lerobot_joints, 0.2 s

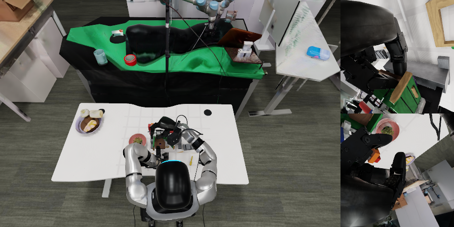R joints -58 -28 40 17 3 -13 20, 310 65 278, -28 62 -73, 39 77 50, 23, tips -8 72 127, 1 104 125, -44 50 62. L joints -89 23 -136 -7 106 -10 -21, 321 58 107, 100 -8 3, -2 1 100, 5, tips -13 -82 122, -11 -96 122, -52 -47 58. Camera -146 11 1138, 57 -3 -82, -7 -100 -1
{"right_j1.pos": -58.2, "right_j2.pos": -28.3, "right_j3.pos": 39.9, "right_j4.pos": 16.6, "right_j5.pos": 3.5, "right_j6.pos": -12.7, "right_j7.pos": 20.0, "right_grip.pos": 23, "right_thumb_x.pos": -8.4, "right_thumb_y.pos": 71.5, "right_thumb_z.pos": 127.1, "right_index_x.pos": 0.6, "right_index_y.pos": 104.3, "right_index_z.pos": 125.1, "right_middle_x.pos": -43.7, "right_middle_y.pos": 50.4, "right_middle_z.pos": 62.0, "left_j1.pos": -89.1, "left_j2.pos": 22.7, "left_j3.pos": -136.2, "left_j4.pos": -7.4, "left_j5.pos": 106.2, "left_j6.pos": -9.7, "left_j7.pos": -20.7, "left_grip.pos": 5, "left_thumb_x.pos": -13.2, "left_thumb_y.pos": -82.0, "left_thumb_z.pos": 122.4, "left_index_x.pos": -10.6, "left_index_y.pos": -95.7, "left_index_z.pos": 121.9, "left_middle_x.pos": -51.6, "left_middle_y.pos": -47.3, "left_middle_z.pos": 58.4}

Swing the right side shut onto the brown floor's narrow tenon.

{"right_j1.pos": -51.2, "right_j2.pos": -37.2, "right_j3.pos": 37.6, "right_j4.pos": 5.6, "right_j5.pos": 6.4, "right_j6.pos": -8.8, "right_j7.pos": 21.4, "right_grip.pos": 64, "right_thumb_x.pos": -9.2, "right_thumb_y.pos": 60.3, "right_thumb_z.pos": 128.9, "right_index_x.pos": -1.7, "right_index_y.pos": 114.0, "right_index_z.pos": 127.0, "right_middle_x.pos": -43.7, "right_middle_y.pos": 50.4, "right_middle_z.pos": 62.0, "left_j1.pos": -89.1, "left_j2.pos": 22.7, "left_j3.pos": -136.1, "left_j4.pos": -7.4, "left_j5.pos": 106.2, "left_j6.pos": -9.7, "left_j7.pos": -20.7, "left_grip.pos": 0, "left_thumb_x.pos": -13.2, "left_thumb_y.pos": -81.9, "left_thumb_z.pos": 122.4, "left_index_x.pos": -10.7, "left_index_y.pos": -96.0, "left_index_z.pos": 122.0, "left_middle_x.pos": -51.6, "left_middle_y.pos": -47.3, "left_middle_z.pos": 58.4}
